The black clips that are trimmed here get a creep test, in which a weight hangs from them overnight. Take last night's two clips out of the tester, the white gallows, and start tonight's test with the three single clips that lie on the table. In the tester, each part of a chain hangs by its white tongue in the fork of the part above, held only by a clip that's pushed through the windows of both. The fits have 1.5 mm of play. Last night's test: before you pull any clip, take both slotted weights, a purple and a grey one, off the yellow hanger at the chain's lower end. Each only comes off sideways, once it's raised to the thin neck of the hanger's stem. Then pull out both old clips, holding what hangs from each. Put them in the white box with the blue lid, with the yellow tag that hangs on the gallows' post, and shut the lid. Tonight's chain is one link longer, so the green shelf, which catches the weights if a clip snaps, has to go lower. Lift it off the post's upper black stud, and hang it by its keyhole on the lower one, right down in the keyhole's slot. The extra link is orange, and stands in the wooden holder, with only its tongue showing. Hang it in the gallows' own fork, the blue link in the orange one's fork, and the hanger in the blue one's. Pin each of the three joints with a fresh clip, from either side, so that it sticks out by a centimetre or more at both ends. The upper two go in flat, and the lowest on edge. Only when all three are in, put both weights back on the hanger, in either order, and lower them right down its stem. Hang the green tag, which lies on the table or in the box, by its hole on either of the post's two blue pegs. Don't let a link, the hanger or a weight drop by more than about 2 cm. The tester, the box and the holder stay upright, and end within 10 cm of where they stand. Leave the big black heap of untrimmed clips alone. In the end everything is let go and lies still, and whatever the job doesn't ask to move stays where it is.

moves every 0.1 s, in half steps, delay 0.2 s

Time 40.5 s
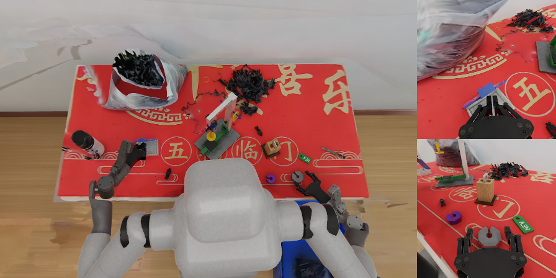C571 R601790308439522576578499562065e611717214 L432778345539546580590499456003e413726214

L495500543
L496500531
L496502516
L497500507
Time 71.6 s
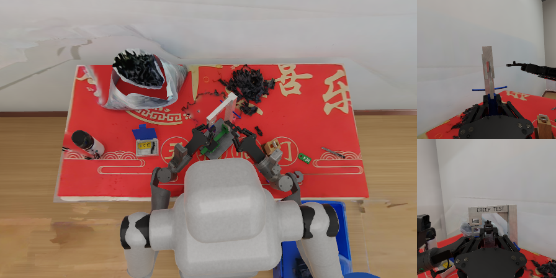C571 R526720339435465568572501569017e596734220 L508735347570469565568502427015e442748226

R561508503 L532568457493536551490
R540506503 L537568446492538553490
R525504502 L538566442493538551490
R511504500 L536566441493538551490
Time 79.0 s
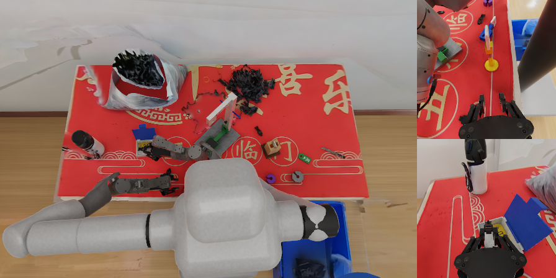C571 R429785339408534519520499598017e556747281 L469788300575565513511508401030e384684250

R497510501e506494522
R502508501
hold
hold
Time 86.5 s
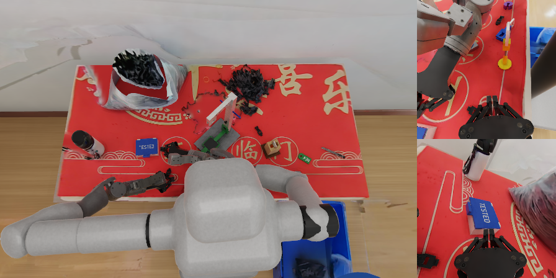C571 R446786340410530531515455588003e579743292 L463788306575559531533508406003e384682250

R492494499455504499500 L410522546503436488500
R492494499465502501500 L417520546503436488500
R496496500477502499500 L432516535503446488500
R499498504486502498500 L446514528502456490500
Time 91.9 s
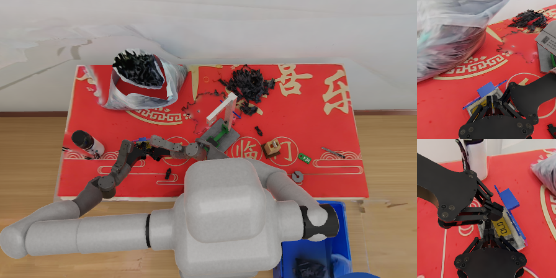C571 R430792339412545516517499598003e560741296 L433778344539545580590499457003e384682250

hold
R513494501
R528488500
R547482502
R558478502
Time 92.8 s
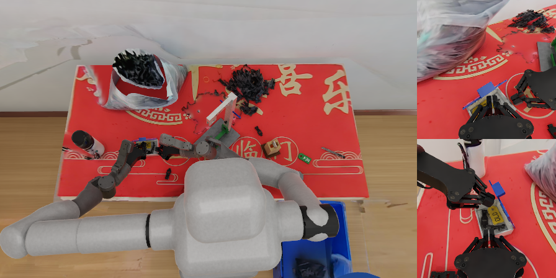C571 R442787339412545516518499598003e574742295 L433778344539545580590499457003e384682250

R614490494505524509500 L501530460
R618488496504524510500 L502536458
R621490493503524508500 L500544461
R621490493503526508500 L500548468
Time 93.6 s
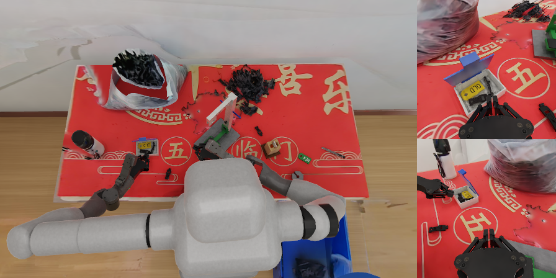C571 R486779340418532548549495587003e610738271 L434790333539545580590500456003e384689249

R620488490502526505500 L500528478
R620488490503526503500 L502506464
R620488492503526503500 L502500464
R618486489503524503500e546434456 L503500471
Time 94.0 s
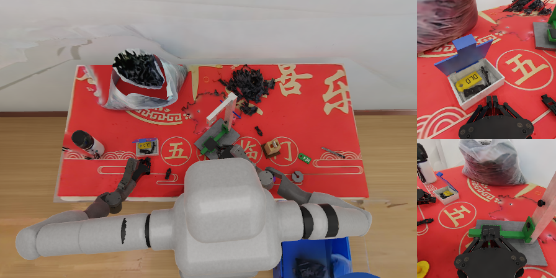C571 R511776340428527565566495575003e623728259 L434796331539544581590500457003e385695248

R618484489501524503500e541430463 L500500483
R617484487501526503500 L499502491
R615482488503524503500
R615484488501524503500
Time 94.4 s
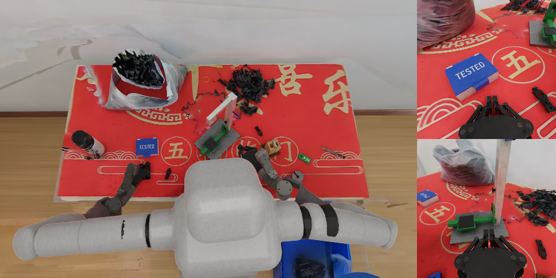C571 R536772339441522578579496561003e632714252 L434796326539545580590499457003e385693247

R615488492501524503500
R613490493500524504500
R598502498501520503500
R577510501500516500500
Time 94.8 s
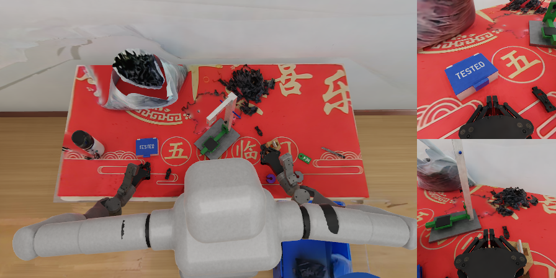C571 R560768338457518588590498544003e638700252 L434796326539545580590499457003e385693247

R553512502501512498500
R532510502501508498500e500502489
R514506502
R504502500
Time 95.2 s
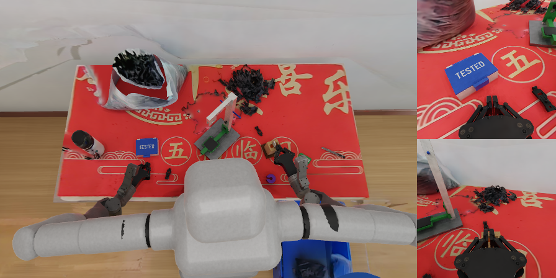C571 R574769339466517593594499534003e639695254 L434796326539545580590499457003e385693247

hold
hold
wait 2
R498500499500500500523
R498500499500500500523
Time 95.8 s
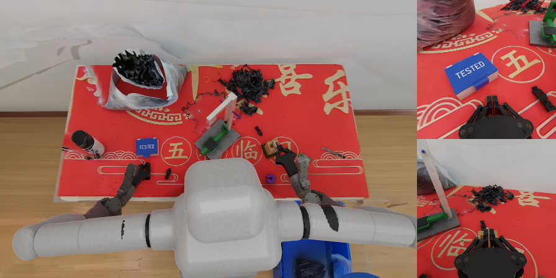C571 R575769339468517593594499533003e639696252 L434796326539545580590499457003e385693247

R500500500500500500515
hold
hold
hold
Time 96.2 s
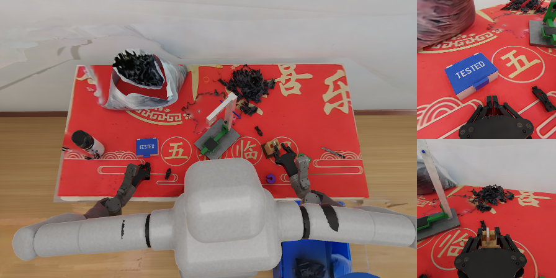C571 R575769339468517593594499533025e639696252 L434796326539545580590499457003e385693247

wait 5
R497512507
R494522515
R493532523
R491538527
R494530521
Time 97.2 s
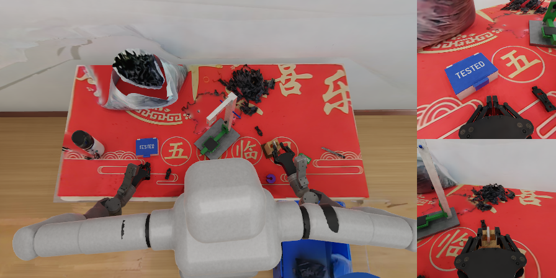C571 R574773341467517593594499533025e638700251 L434796326539545580590499457003e385693247

R496518516
R497508507
R499504502
hold
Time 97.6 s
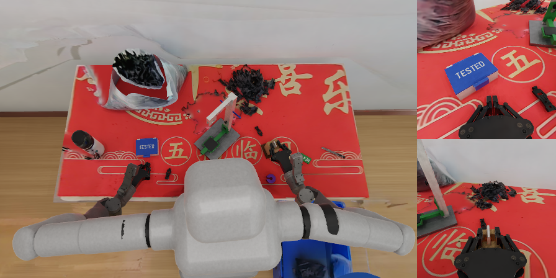C571 R573778344468517593594499533025e635707248 L434796326539545580590499457003e385693247

hold
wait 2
R499500502500500500475
R499500502500500500475
R500500500500500500486
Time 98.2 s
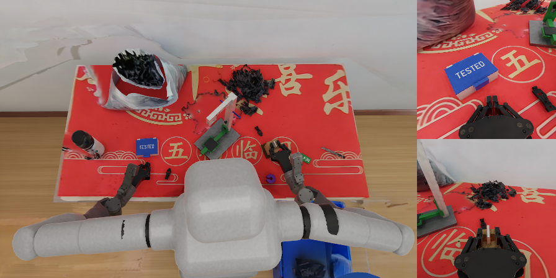C571 R573778344468517593594499533020e635707248 L434796326539545580590499457003e385693247

R500500500498500499495
R500500500498500499495
R500500500500500500495
hold
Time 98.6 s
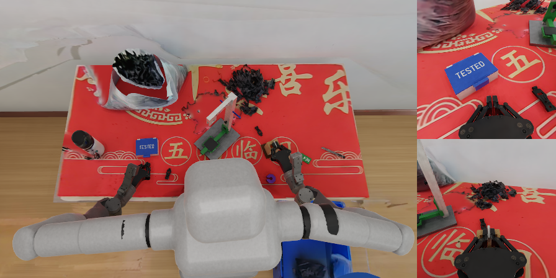C571 R573778345468518593594499533006e635707248 L434796326539545580590499457003e385693247

hold
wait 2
R500486500 L515488495501506498532
R500470500 L529478488502512494532
R499456502 L554454483507522488522
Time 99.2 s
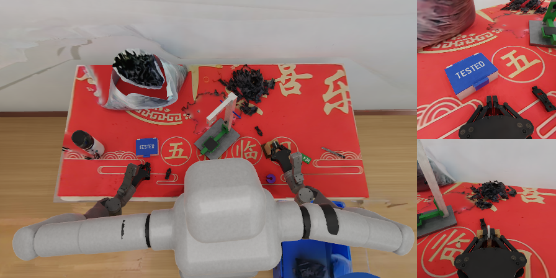C571 R573778344468518593594499533006e635706249 L434796326539545580590499456008e385693247

R498454499 L572438482509530484505
R498452499 L584426489512536481500
R498452499 L590418497514538482500
R496450500 L590416502514538482500
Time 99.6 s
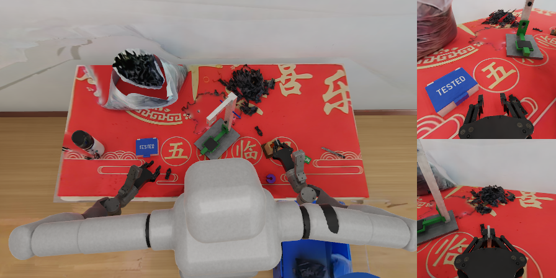C571 R573770345468518593595499532006e638699252 L447786322557537574581494441034e384690248

R496450500 L590414502516536483500
R494452498 L588414501516536483500
R494454498 L591414498515538480500
R470456494503482503495 L587412498516536481500
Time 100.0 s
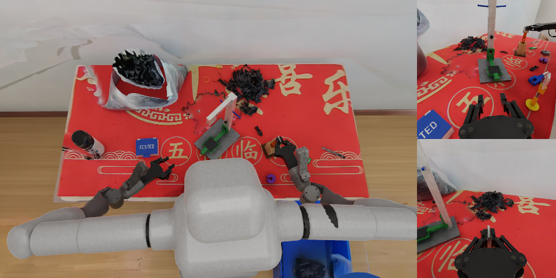C571 R573760345469517593595499532006e640689258 L465770321579521558560491421034e384689249

R445458491505466504495 L588410496516536481500
R421464483505454504495 L588410495516536481500
R399464477507446505495 L588410496516534481500
R396466473506444507495 L574428498513528484500e516568502
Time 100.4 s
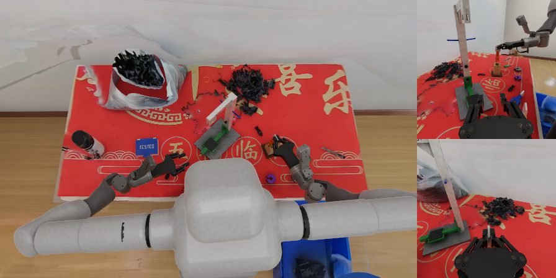C571 R565752343453515587588500548006e641680265 L483753319593505535536493407034e385694250

R399468472506446507495 L561442499512524487500e521568502
R399464472508446507495 L541464499508514490500
R399458472508446507495 L527478502507508494500
R403450474508446507495 L513492501
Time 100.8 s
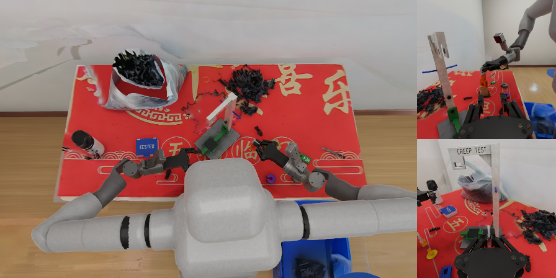C571 R543746335420510560560502580006e641683264 L498740318598493517517498401034e388706251

R403444474508444507495 L504496501
R405444475508444507495
R403444472507444509495e444630538
R421452477505456509495e444602549
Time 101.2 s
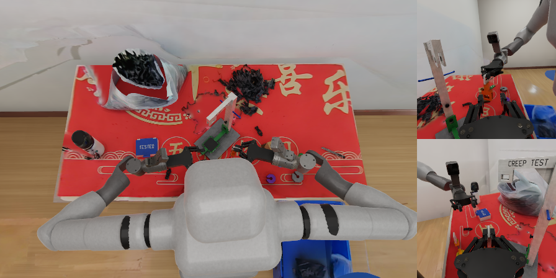C571 R522739326402506521522502598006e637703259 L500739318599490514514500401034e389709251

R438458484505466509495
R460474488505476504495
R474482496503484503495
R487492499500494500495
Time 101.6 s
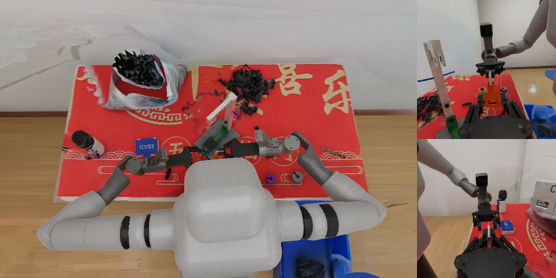C571 R507731320400501491491500600006e627721267 L500738318599491514514500401034e389709252

R496496500
hold
hold
hold
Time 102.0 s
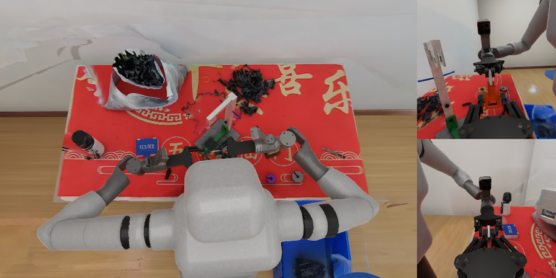C571 R505730320401500486486499599006e625724271 L500738318599491514514500401034e389710252

hold
L514498502
L529496503
L542492504
L544492503500502496500
L536492502
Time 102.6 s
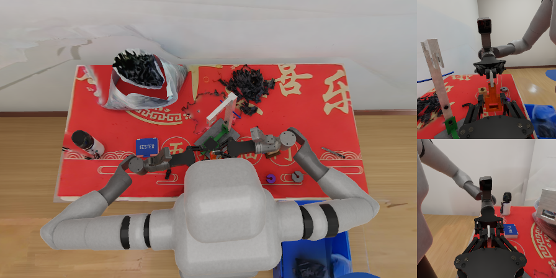C571 R505730320401501486486499599006e625724270 L504739319599491514514500401034e390712252

L527494502
L514498502
L505496498
hold
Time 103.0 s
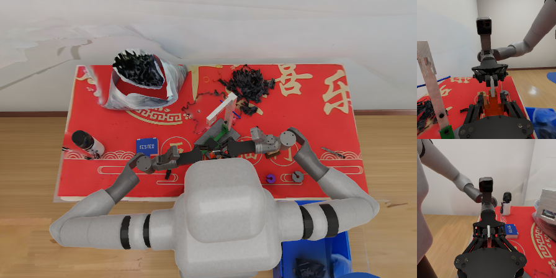C571 R505730320401501486486499599006e625724270 L510738320599490513513499401034e393717254

hold
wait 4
L500500500500500500466
L500500500500500500466
L500500500500500500478
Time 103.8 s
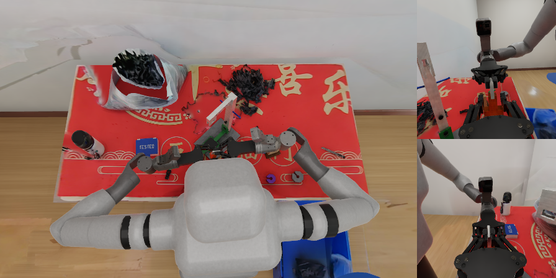C571 R505730320401501486486499599006e625724270 L510737319599489513513500401028e393718254

L500500500500500500486
L500500500500500500486
L500500500500500500486
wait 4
R500500500500498500533
R500500500500498500533
R499500502500500500525
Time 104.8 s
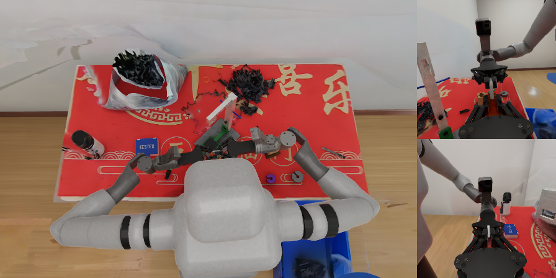C571 R505730320401501486486499599009e625724270 L510737319599489513513499401015e393718254

R499502502500502500507
hold
hold
hold
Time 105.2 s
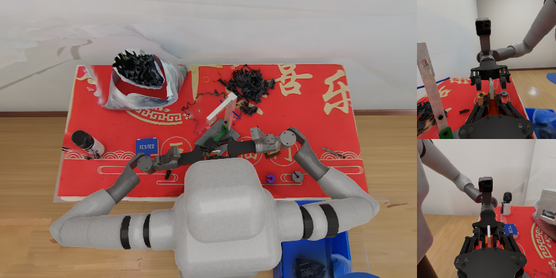C571 R505730320401501486486499599037e625723271 L510737319599489513513499401015e393718254

R518500503
R536498506
R546502508503500499500
R548506510505498498500
R545514512520492489500
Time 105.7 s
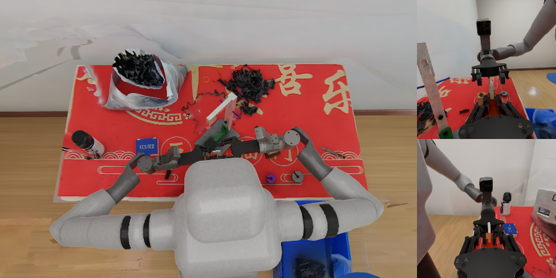C571 R510729320401500486486498599038e627721270 L510737319599489513513499401015e393718254

R543520515535488482500
R544530524548482478500
R548542530554480474500
R548550536554480474500
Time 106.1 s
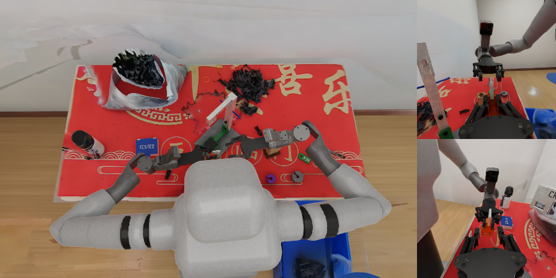C571 R519733322403513479477482596038e630717271 L510737319599489513513499401015e393718254

R546556536554478472500
R543558537554476474500e502474538
R542556536554474474500e506470535
R547560538552474471500
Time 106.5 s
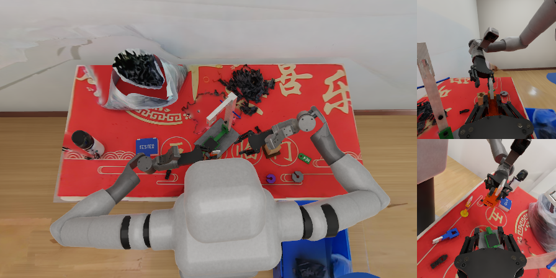C571 R529745328413541475456453576038e629715277 L510737319599489513513499401015e393718254

R545558539552474473500
R543556539552472473500
R543550539550470473500e504480517
R542546541549468474500e504478517
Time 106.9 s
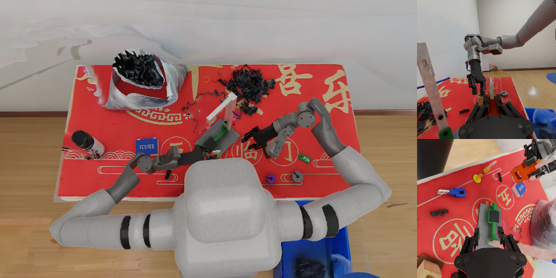C571 R539759335429568481432441543038e629712282 L510737319599489513513499401015e393718254

R550548542548468472500
R548546541544468470500
R544544541544466470500
R542544541542466471500
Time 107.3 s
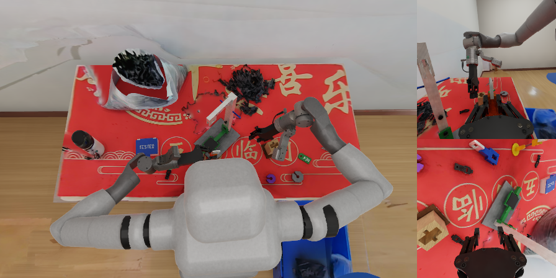C571 R550770345449586495414450504038e629711284 L510737319599489513513499401015e393718254

R539544537537468472500e496510494
R533546535535470473500e500504496
R534546533535468471500
R518542520527474476500
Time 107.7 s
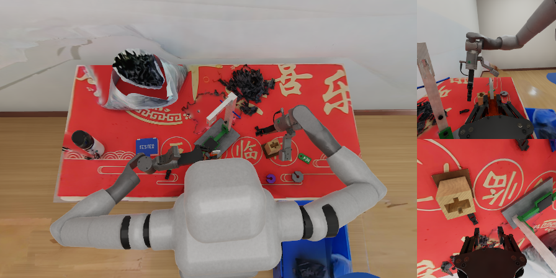C571 R561779355470594514408475470038e627715283 L510737319599489513513499401015e393718254

R503538508519478484500
R497528503514484491500e514472508
R501520498509488493500e514466512
R504506501504494495500
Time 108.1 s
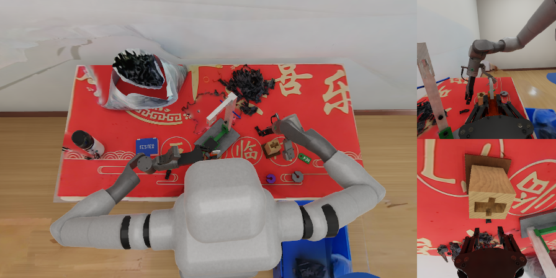C571 R565787360481594528413497451038e627715282 L510737319599489513513499401015e393718254

hold
hold
Re501490507
Re501490507
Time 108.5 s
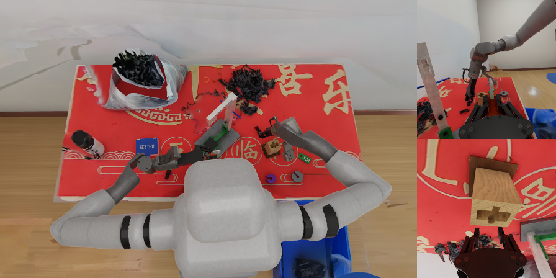C571 R565788360482594530415500448038e629711283 L510737319599489513513499401015e393718254

R503500503
hold
hold
R501500498506500502500
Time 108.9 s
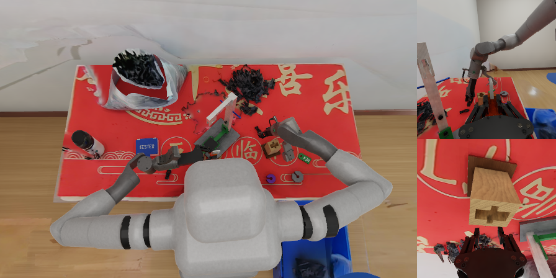C571 R565788360482594530415500448038e630710283 L510737319599489513513499401015e393718254

R501500496512500507500
R503504488513500510500
R505506487515500510500
R502506490512500507500
R502508490507500503500
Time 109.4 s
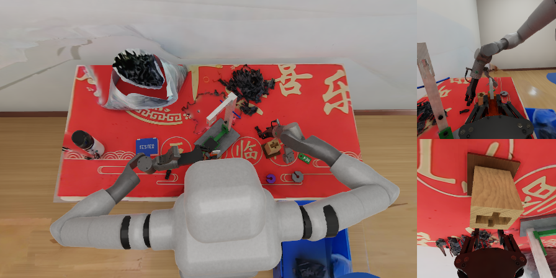C571 R565788360477589539415500448038e632707280 L510737319599489513513499401015e393718254

R500504496
R500504496
R499500497
hold
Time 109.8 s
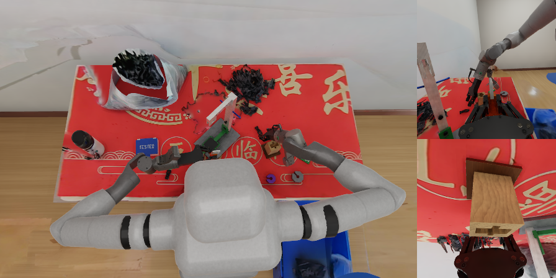C571 R565789359475586544414501448038e634705276 L510737319599489513513499401015e393718254

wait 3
R500500500498498499500
R501498503498496499500
R501498503500496500500
R503498499500496500500
R503502499500496500500
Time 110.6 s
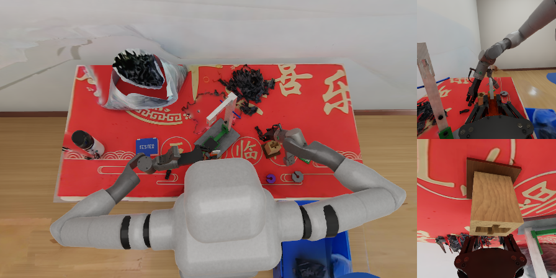C571 R565789359474587542416501447038e634705277 L510737319599489513513499401015e393718254

R501504503
R501504503
hold
hold
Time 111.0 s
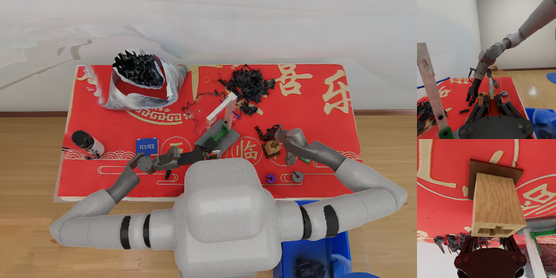C571 R565789359473587542417501445038e634705277 L510737319599489513513499401015e393718254

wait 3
R499516504
R495532507500502500500
R496538505499504502500
R497538503500504500500
R499532502
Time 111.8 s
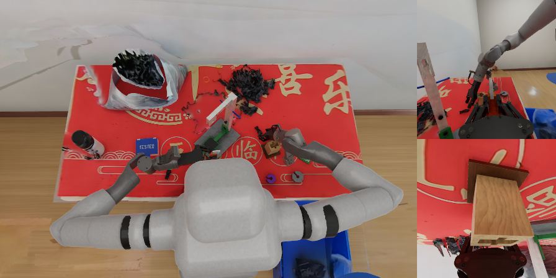C571 R565793360473586543416501445038e633707277 L510737319599489513513499401015e393718254

R496524500498502499500
R499514502
R500510500
R500506500
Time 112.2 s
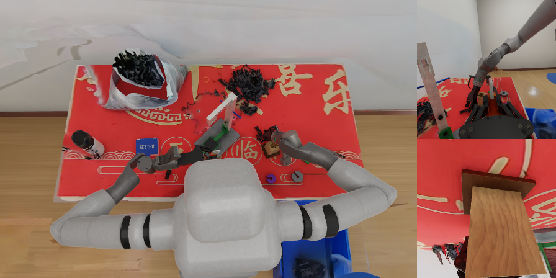C571 R564798361474586543415501447038e631710278 L510737319599489513513499401015e393718254

hold
hold
hold
hold
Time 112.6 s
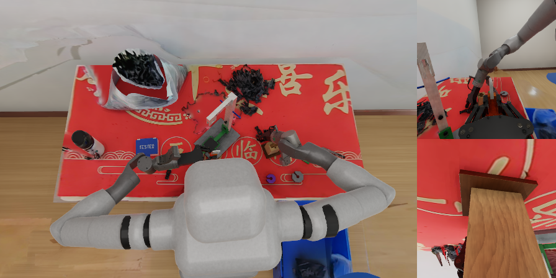C571 R564799361474586543415501447038e631711279 L510737319599489513513499401015e393718254

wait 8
R501502498500502500462
R501502498500502500462
R503500499500500500476
R500498500499500502484
R502498501499500502484
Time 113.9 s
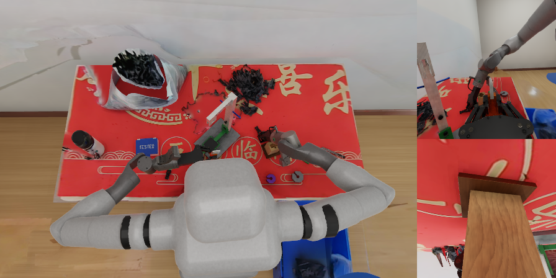C571 R564799361474587543415501448017e631711279 L510737319599489513513499401015e393718254

R502498501500500500484
hold
hold
hold
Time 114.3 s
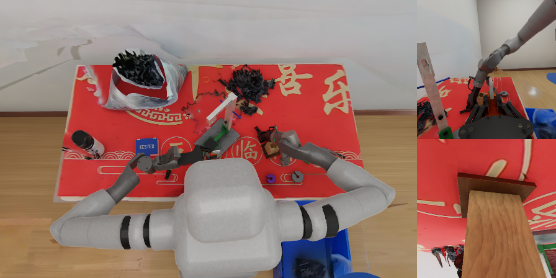C571 R564799361474587543415500448017e631711278 L510737319599489513513499401015e393718254

hold
R502482501 L500500515501490498490
R500462500 L499500530501482496490
R499430504 L500496549503468493490
R498410506 L498494568506454490490
R477398499502494501490 L497494577506446485490
R453398488500490500490 L496494580507444483490e553570465
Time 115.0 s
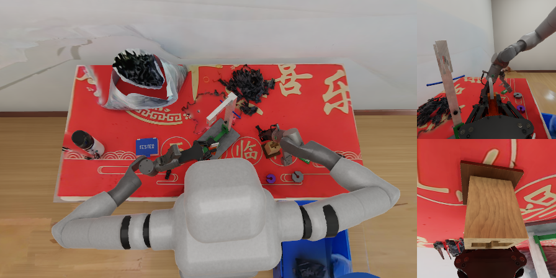C571 R564790360474587541415500448017e633708278 L509738329594486532532501405015e395720252

R433398479497488501490 L494488564505454487490e554564468
R423400478499488502490 L492484553503464488490
R416400477500486504490 L495484535501478492490
R415402475499484504490 L496486522500488496490
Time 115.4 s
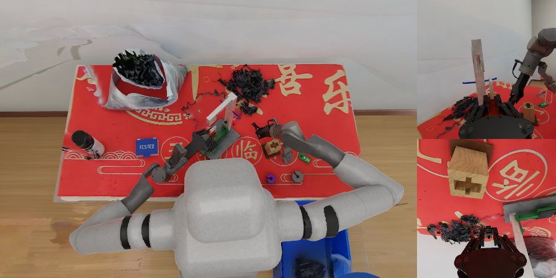C571 R555771355473589537418498443017e633705281 L508736344575477562564501423015e403730247

R420398479499484502490e476478570 L496492511501494498490
R421396481501484503490e477454579 L501494503
R428396480504486501490
R429396474504488500490
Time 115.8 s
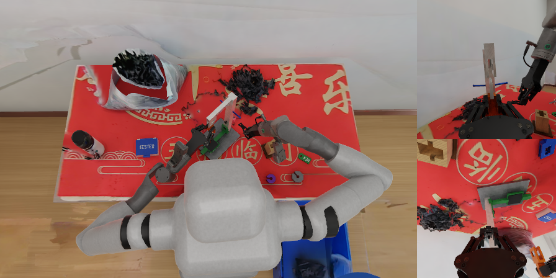C571 R538753348467590530424494435017e628705292 L507734348569474568570500429015e406734246

R431398464507490499490
R434400461511492500490e463410565
R442418466513494501490e468412552
R451432476515498500490
